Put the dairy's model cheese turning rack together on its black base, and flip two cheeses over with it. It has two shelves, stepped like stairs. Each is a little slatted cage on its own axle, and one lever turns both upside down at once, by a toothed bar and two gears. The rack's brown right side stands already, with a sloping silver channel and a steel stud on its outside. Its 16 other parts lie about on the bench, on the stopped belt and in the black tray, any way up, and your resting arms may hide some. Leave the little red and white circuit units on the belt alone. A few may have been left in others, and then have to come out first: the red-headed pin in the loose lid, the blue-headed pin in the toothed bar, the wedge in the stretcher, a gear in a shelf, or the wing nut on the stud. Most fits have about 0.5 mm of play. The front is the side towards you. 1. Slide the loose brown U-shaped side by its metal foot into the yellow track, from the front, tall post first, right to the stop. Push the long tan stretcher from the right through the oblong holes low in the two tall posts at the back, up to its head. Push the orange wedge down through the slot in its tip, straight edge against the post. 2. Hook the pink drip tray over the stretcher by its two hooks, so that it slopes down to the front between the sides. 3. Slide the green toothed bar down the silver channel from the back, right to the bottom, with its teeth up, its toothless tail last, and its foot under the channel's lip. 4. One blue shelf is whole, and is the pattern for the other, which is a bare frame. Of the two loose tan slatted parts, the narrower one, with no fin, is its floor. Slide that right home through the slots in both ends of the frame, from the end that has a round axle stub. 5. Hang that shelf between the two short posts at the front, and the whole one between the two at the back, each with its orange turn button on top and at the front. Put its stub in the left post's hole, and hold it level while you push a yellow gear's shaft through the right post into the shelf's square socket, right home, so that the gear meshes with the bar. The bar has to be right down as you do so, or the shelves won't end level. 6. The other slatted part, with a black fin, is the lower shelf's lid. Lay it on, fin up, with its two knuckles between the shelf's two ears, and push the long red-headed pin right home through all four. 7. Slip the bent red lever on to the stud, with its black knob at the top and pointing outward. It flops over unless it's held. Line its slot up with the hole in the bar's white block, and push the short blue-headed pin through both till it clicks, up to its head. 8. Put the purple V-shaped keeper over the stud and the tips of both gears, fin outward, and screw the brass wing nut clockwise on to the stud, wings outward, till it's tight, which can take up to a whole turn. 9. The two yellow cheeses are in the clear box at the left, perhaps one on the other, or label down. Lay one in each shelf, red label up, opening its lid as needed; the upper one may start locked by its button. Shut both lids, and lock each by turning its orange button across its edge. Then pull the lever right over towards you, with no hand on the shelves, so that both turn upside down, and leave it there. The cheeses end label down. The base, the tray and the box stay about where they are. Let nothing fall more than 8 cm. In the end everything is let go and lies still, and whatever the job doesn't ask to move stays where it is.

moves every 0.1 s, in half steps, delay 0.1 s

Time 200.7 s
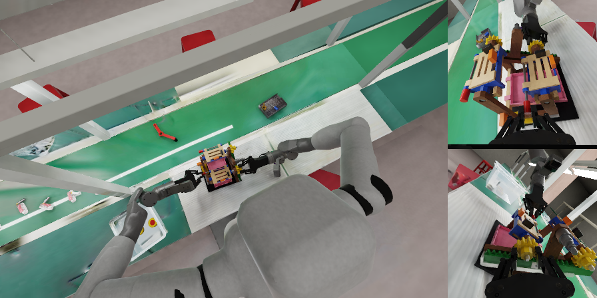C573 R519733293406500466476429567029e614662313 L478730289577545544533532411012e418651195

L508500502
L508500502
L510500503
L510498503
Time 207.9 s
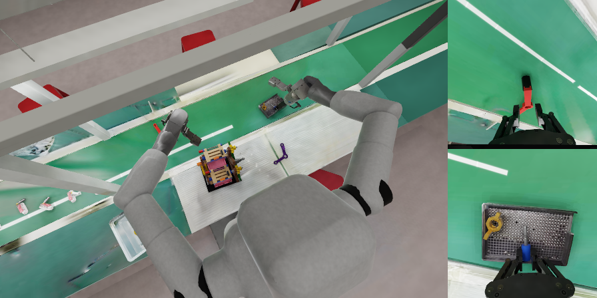C573 R575750385484597518574500568013e622638318 L435739341470594513462501407027e439646259

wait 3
R500480500
R499460502
R480446496503494505490
R459440483505488510490
R432458458505474512490
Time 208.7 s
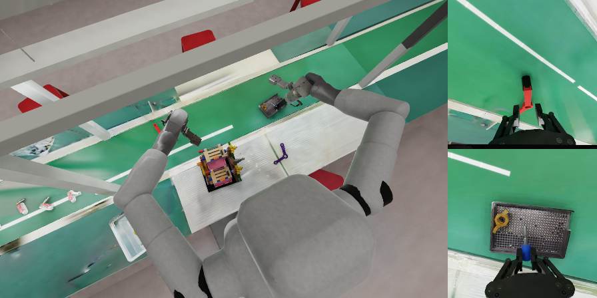C573 R573743383482597518571501570013e625636317 L435739341470594513462501407027e439646259

R412476441504464514490
R402502425500462513490
R409520423500462506490e488526505
R413530424501462504490e481532507
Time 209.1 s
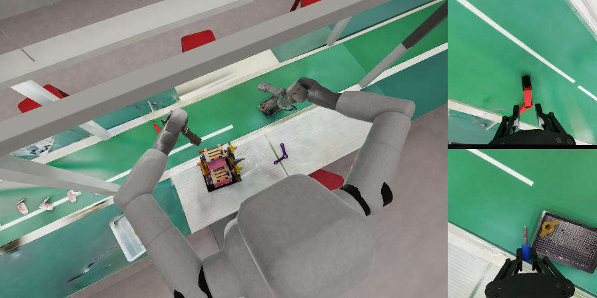C573 R556740371471595514552503585013e626634316 L435739341470594513462501407027e439646259

R417534424498466506490
R442534446498476506490
R460536462499484504490
R485538483500492500490
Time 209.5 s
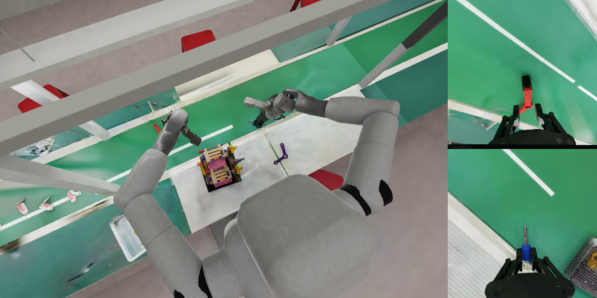C573 R542746358466594507532505594013e622639318 L435739341470594513462501407027e439646259

R494538494
R499524502
R500508500
hold
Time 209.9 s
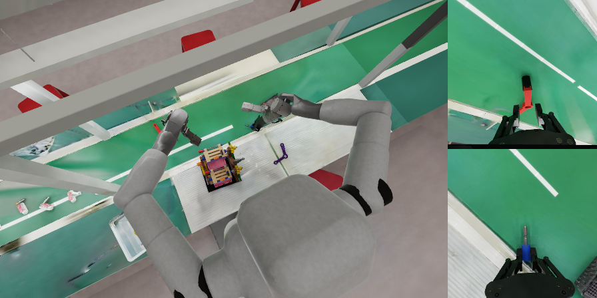C573 R541752357466594506530505595013e619642319 L435739341470594513462501407027e439646259

hold
R497504501
R497508501
R498510499
R498510499
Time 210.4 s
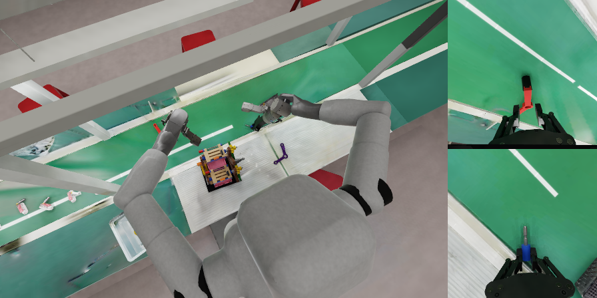C573 R541753357466594506530505595013e618642319 L435739341470594513462501407027e439646259

R497510501
R499510502
R498506499
R501504498
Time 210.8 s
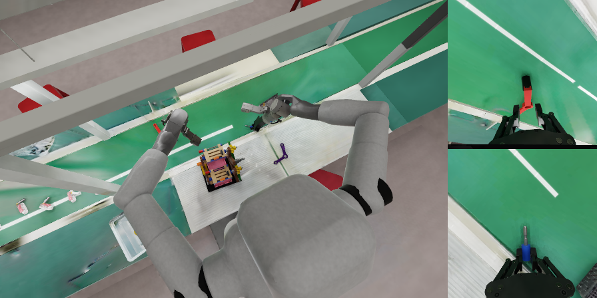C573 R540754357466594506530505595013e618643319 L435739341470594513462501407027e439646259

R500500500
hold
R500498500
R500496500
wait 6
R500500500500500500514
R500500500500500500513
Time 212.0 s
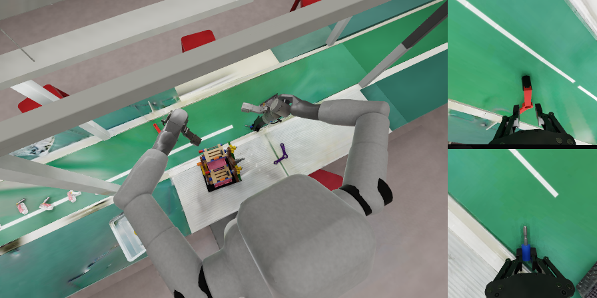C573 R540754357466594506530505595014e618643319 L435739341470594513462501407027e439646259

R500500500500500500510
hold
hold
hold
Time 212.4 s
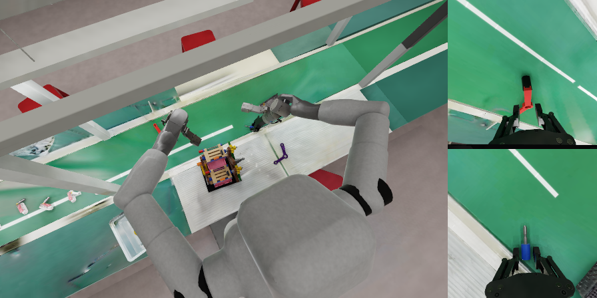C573 R540754357465594506530505595024e618642319 L435739341470594513462501407027e439646259

hold
R509480499 L496502501501500503500
R516458497 L493506502503500505500
R517446499 L489518503507500511500
R515444498 L484528503512500516500
R506466500 L481536500511500518500
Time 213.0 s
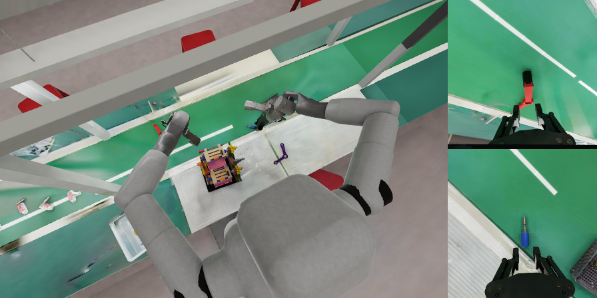C573 R544746356466594506530505595024e623639318 L432740342463591518463503407027e440646259

R499486502 L481538500512502521500e511516504
R498496499 L481540500508502513500e515516507
R497498501 L483538501502502507500
L485526502
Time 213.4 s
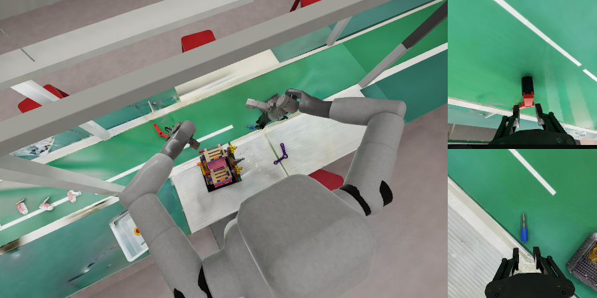C573 R545743356466594506530505595024e625637317 L427747343453585525462506408027e441650259

L494518500
L498510499498500499473
L501506498498500499473
L501504498500500500485
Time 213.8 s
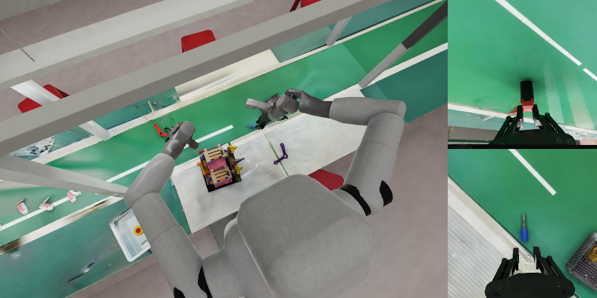C573 R545743356466594506530505595024e625637317 L426750344452584525462505408015e443652260

L501504498500500500487
L501504496500500500487
L503504497498500499487
L503504497
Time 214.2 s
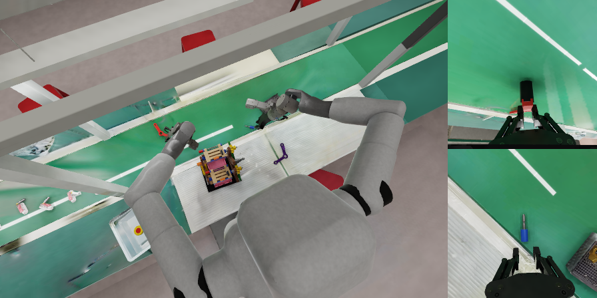C573 R544743356466594506530505595024e625637317 L426750344452584525462506408014e443652260

L503504497
L503504497
L501504496
L501504496
L501504496
L503504497
L503504499
L501504498
L501504496
L501504496
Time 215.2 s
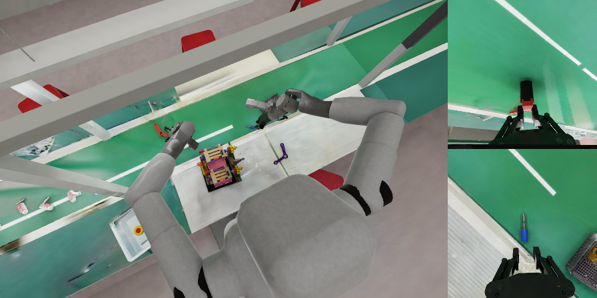C573 R544743356466594506530505595024e625637316 L426750344452584524462505408014e444652260

R503502499503500509500 L503502499
R503504497506500521500 L503502499
R515512492509502530500 L501504496
R519516487513502538500 L501504496
R526522485515504545500 L503502499
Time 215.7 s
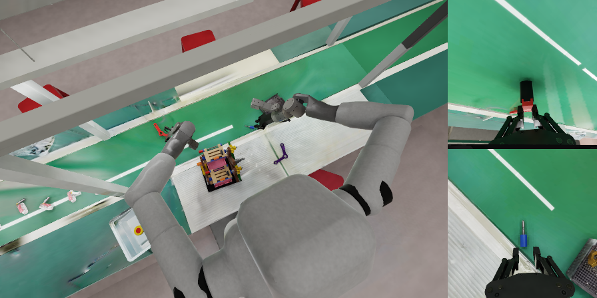C573 R544743357448585513529503596024e631638312 L426750344452584524462505408014e444652260

R527526481516504549500 L503502499
R533528483516504543500 L501504496
R531528482513504533500 L501504496
R521524486509504524500 L503502499
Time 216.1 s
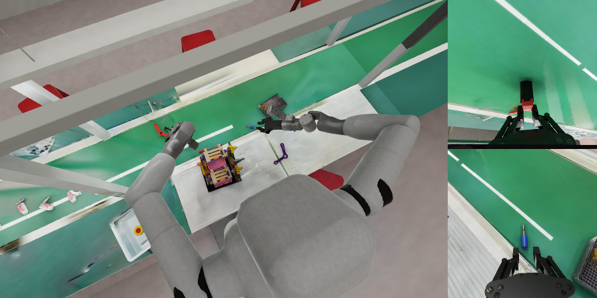C573 R547744355423559524530501595024e636643307 L426750344452584524462505408014e444652260

R514520488507504517500 L503502499
R509512492502502507500 L501504496
R506510494 L501504496
R503504499e504506493 L503502499
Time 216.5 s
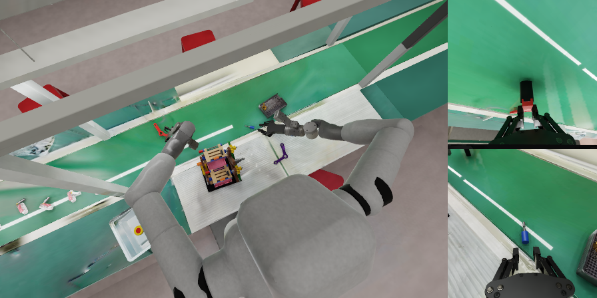C573 R548747354418550527531500595024e635647306 L426750344452584524462505408014e444652260

R503504499 L503502499
R505504497 L501504496
R506506495 L501504498
R505504497 L503502499
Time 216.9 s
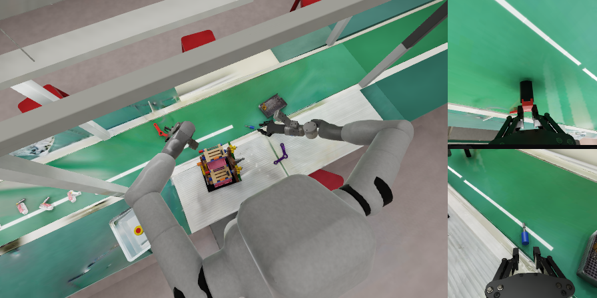C573 R548747354417549527532500595024e636648305 L426750344452584524462505408014e444652260

R505504497 L501504496
R503504497 L501504496
R503504497 L503502499
R505504497 L503502499
R503504497 L501504496
R503504497 L501504496
R503504497 L503502499
R503504497 L503502499
R503504497 L501504496
R503502497 L501504496
L503502499
L503502499
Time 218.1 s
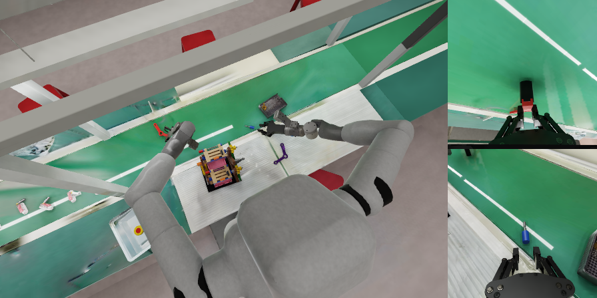C573 R548747354418550527531500595024e636648305 L426750344452584524462505408014e444652260

L501504498
L501504498
R492506504 L503502497
R485510508 L503502497
R473516512500498500500 L503504499
R465520516 L501504498
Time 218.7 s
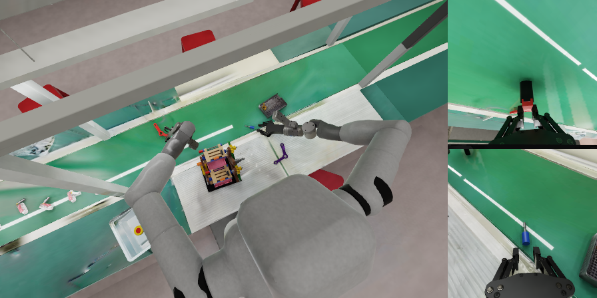C573 R547748355418550527531500595024e634649306 L426750344452584524462505408014e444652260

R464518514 L501502498
R465514510 L501502496
R477510507 L503504499
R486504506 L503504499
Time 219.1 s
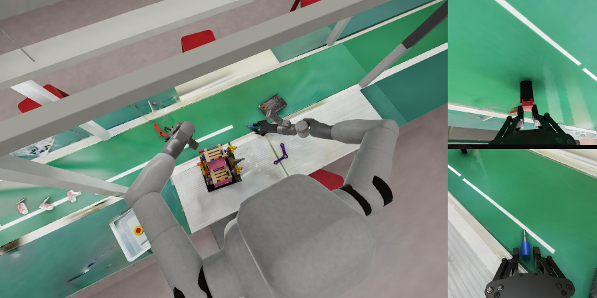C573 R540752357418550526531500595024e629653308 L426750344452584524462505408014e444652260

R496502505500500500476 L501502498
R497500503500498500476 L501502496
R497500501500498500487 L501504496
R497500501500500500488 L503504499
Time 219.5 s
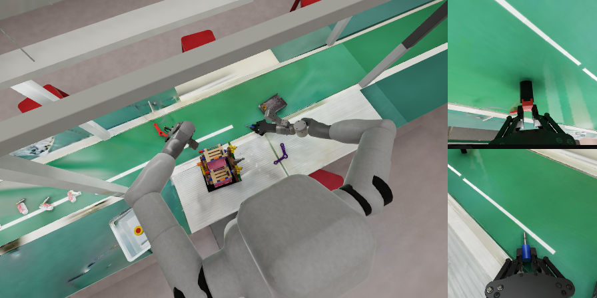C573 R539752357418550526530500595013e628654309 L426750344452584524462505408014e444652260

R497500501500500500488 L503502499
L501502498
L501504498
L501504498
L501502496
L501502496
L503504499
L503504499
L501502498
L501502496
L501504498
L501482498
L501460498
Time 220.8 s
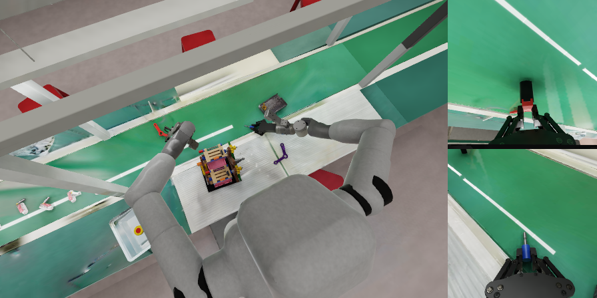C573 R539752358418550526530500595013e628654309 L426749344452585524462505408014e443651260

L524442503506494489490
L549438505509488480490
L581438502508486467490
L602436501509484457490
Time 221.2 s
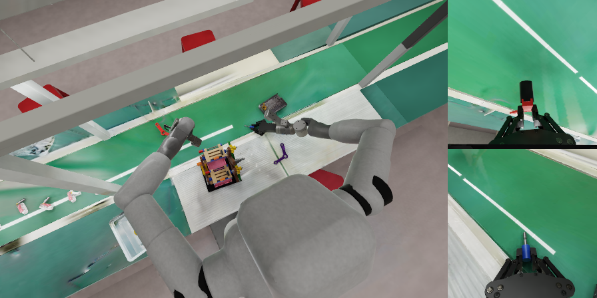C573 R539752358418550526530500595013e628654309 L434740342461589523469510405014e438646258

L611434499509484452490
L615436494506486454490
L614438492506486456490
L616438492504488453490
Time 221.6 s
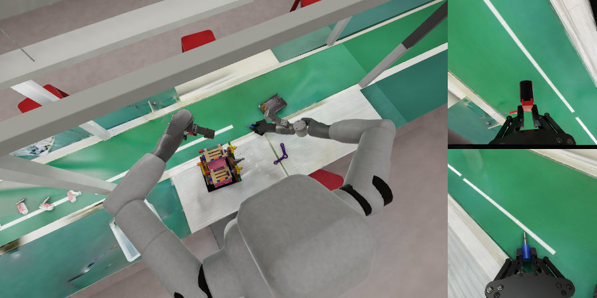C573 R539752358418550526530500595013e628654309 L457728340490597523486522403014e434644254

L615440488502488453490
L613442487502486454490
L616442486497488455490
L616442486495488455490e501514496
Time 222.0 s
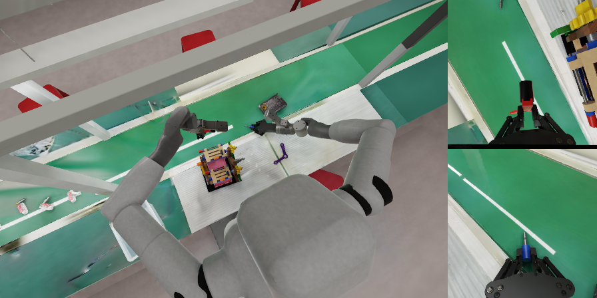C573 R539752358418550526530500595013e628654309 L482716337521595524504523403014e432646251

L616444486494488454490
L614446484494490454490
R500478500 L614452471485488453490
R500456500 L614460458477488453490
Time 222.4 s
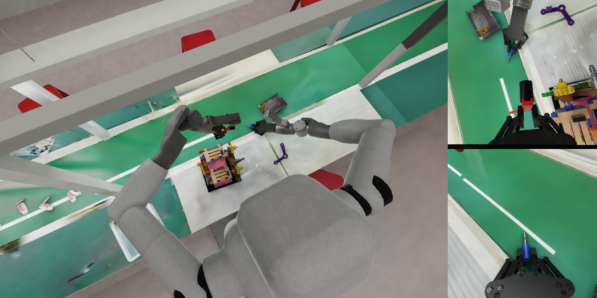C573 R539752357418551526530500595013e629653309 L506705333550584521520512403014e433652250

R503446470501488503490 L600474441467486458490
R505450439501474503490 L585488428458486462490
R510462402501460504490 L559498426457488472490
R510466382500452506490 L540504427456490480490
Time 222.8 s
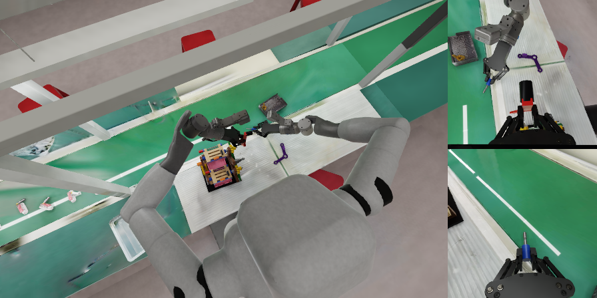C573 R540744348415551514517500599013e634647307 L525701320572569507529479407014e437661248

R515472373499450504490 L519516447470494488490
R514470375500450506490e526490477 L506532468483498493490
R510472390500456506490e522496477 L497538484492498498490
R509478404500464506490 L491540495e492500491
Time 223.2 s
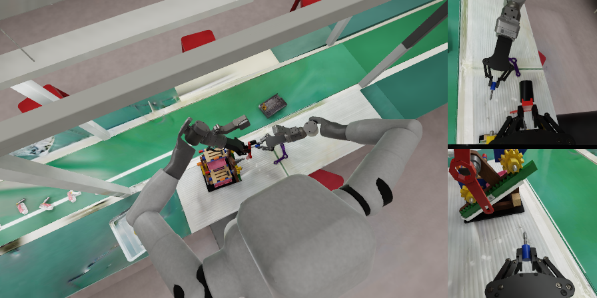C573 R544738322414549482480501598013e639644304 L529705310577563497529459413014e438667245

R491484436501478504490 L492524500e490492497
R475490465499492502490 L491510501
R480494483 L497500503
R491496495 L497498503
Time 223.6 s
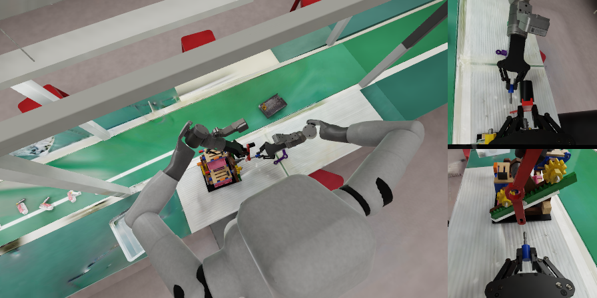C573 R542736311417547471468501595013e640644303 L529709310577563496530459414014e437667244

L497498503
L497500503
R498498499
R496498499
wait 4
L492502500
L484504499500498500490
L481502494
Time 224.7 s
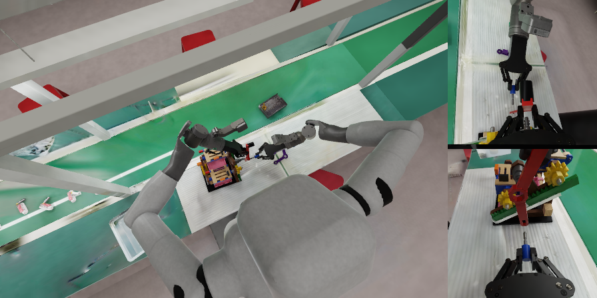C573 R541736310417547471467500594013e640644303 L527709310577563497530459414014e437666244

L484500491
L486498491
L486498491
L492498493
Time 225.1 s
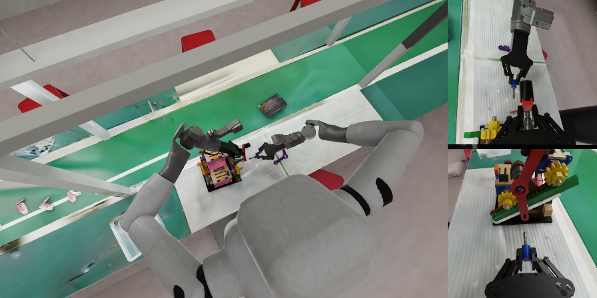C573 R541736310417547471467500594013e640644303 L523710309577564497531459414014e435666242

L499498496
hold
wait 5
L496500499
L494502498
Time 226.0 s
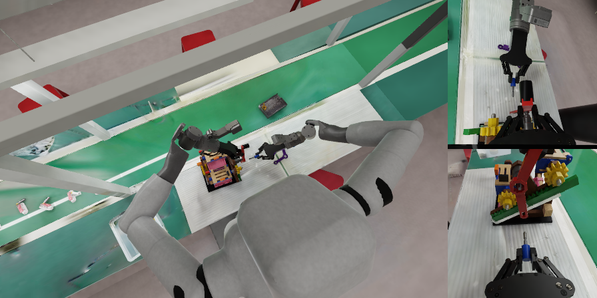C573 R541736310417547471467500594013e640644303 L523709308577563497531459414014e434665241

L494502498
L494500498
L492500498
L494500498
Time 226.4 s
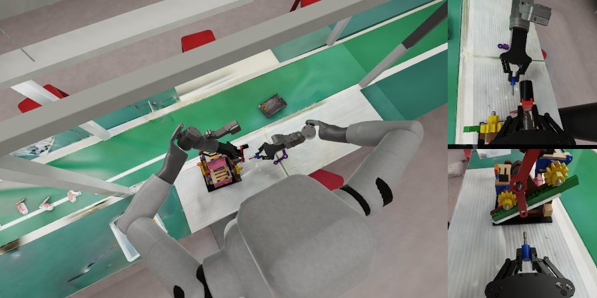C573 R541736310417547471467500594013e640644303 L521709308577563497531459414014e434665240

L494502498
L492500498e489486496
L492500498e488484498
L492502498
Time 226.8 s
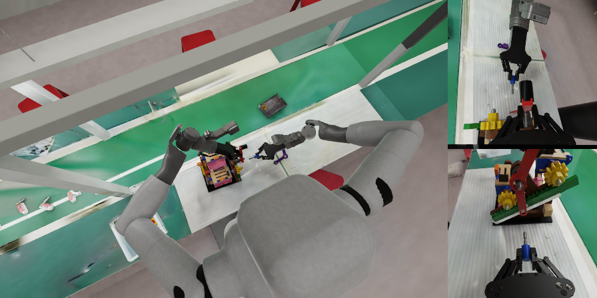C573 R541736310417547471467500594013e640644303 L520709308578563497531459414014e432664239

L492502498
L492502498
L493502496
L500500500
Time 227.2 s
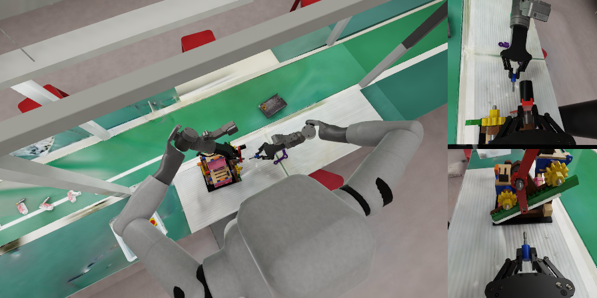C573 R541736310417547471467500594013e640644303 L519709307577563498531459414014e431663239

L500500500
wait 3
L496500499
L492500498
L494500498
L494500498
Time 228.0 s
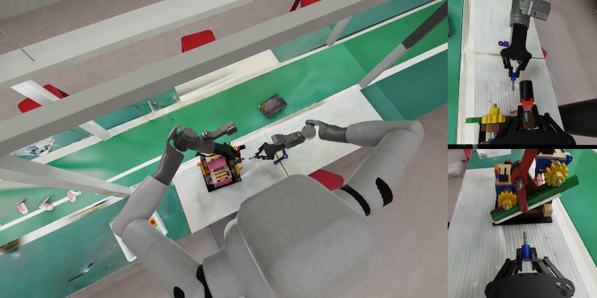C573 R541736310417547471467500594013e640644303 L518709307577563497531459414014e431663239

L492500498
L494500498
hold
Le495490503
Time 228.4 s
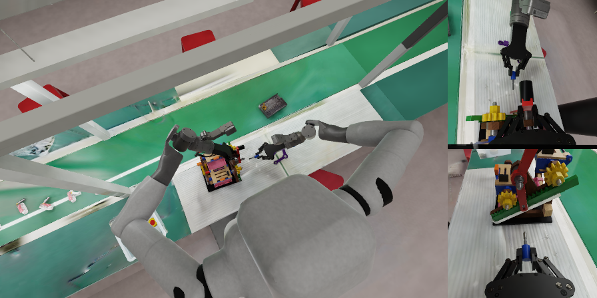C573 R541736310417547471467500594013e640644303 L517709307577563497531459414014e431662238

Le495490503
hold
L500500500
hold
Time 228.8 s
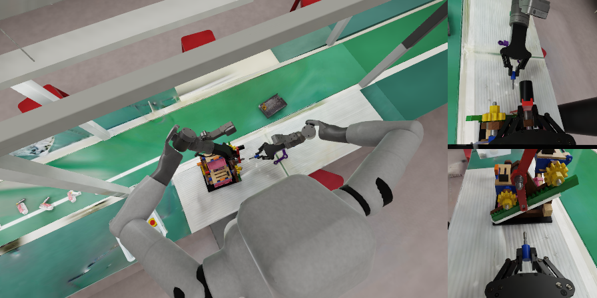C573 R541736310417547471467500594013e639644303 L517709307577563497531459414014e430661239

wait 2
R489500496499500502509 L500500500500500500509
R477500493499500504500
R471502491498500506500
R472502489
R474504490499500504500
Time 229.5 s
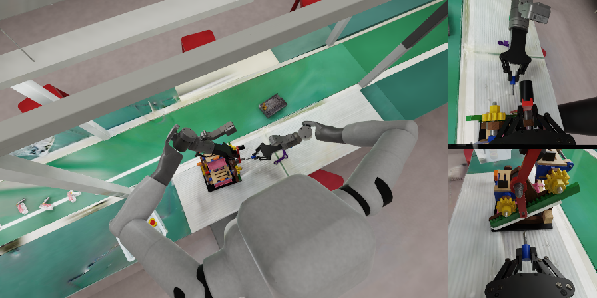C573 R536736309415544471467499594014e638646304 L517709307577563497531459414014e430661239

R474504490499500504500
R474504490499500504500
R471504491499500504500
R485504495
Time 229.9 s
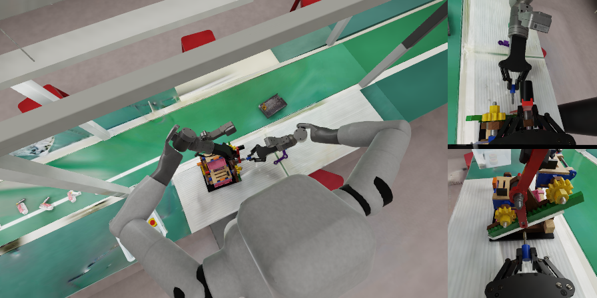C573 R530736307414541470467499594014e635648305 L517709307577563497531459414014e430661239

R499504497
R504504499
R504504499
R504504501
R502502501
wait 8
R501502498497500501500
R497502497
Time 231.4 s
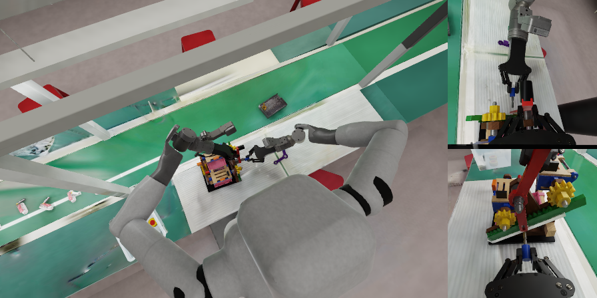C573 R529736307413540470467499594014e634649306 L517709307577563497531459414014e430661239

R493502496
R493500496
R492500498
R492500498
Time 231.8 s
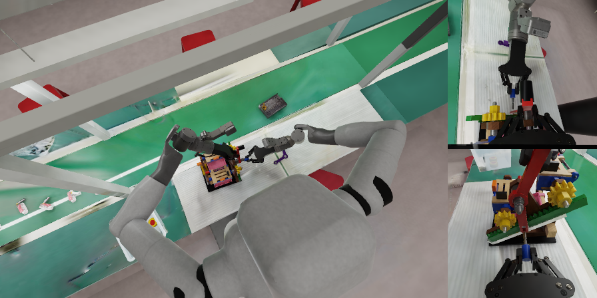C573 R528736307413540470467500594014e634650306 L517709307577563497531459414014e430661239

R490500497
R492500498
R492500498
R492500498
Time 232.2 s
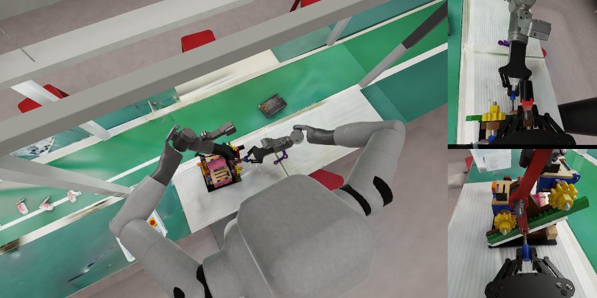C573 R527736306413540470467500594014e633650306 L517709307577563497531459414014e430661239

R490500497
R490500497
R490498497
R492498498
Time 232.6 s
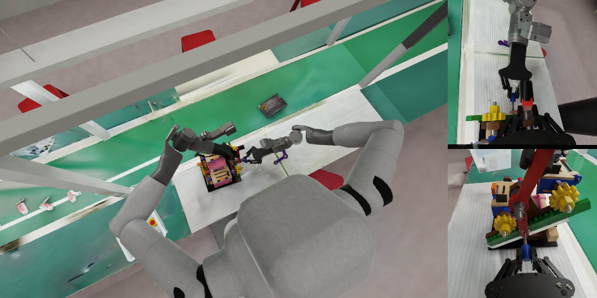C573 R526736305413540470467500594014e633651306 L517709307577563497531459414014e430661239

R492500498
R490500497
R490500497
R492500498
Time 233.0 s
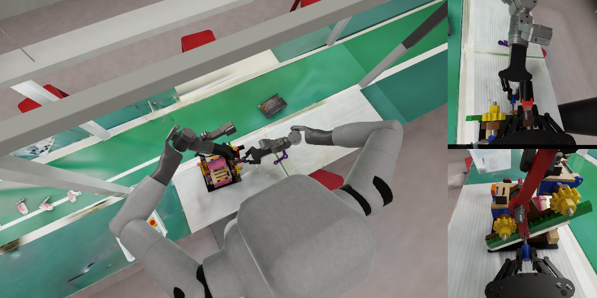C573 R524736305413539470467500595014e633651307 L517709307577563497531459414014e430661239

R494500498
hold
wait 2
R494500498500498500504
R492500498
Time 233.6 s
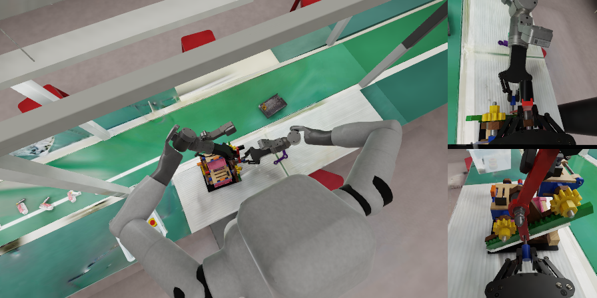C573 R523736305413539470467500594014e632652307 L517709307577563497531459414014e430661239

R492500498
R492500498
R492500498
R492500498
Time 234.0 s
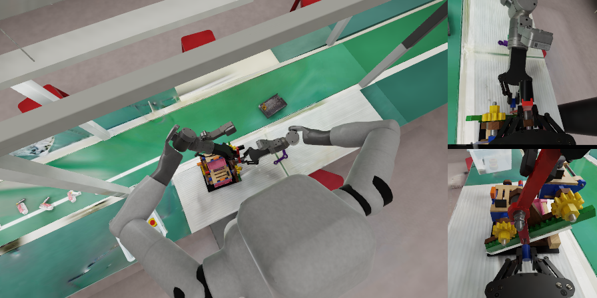C573 R522736304413539469467500594014e631652307 L517709307577563497531459414014e430661239

R492500498
R492500498
R492500498
R492500498
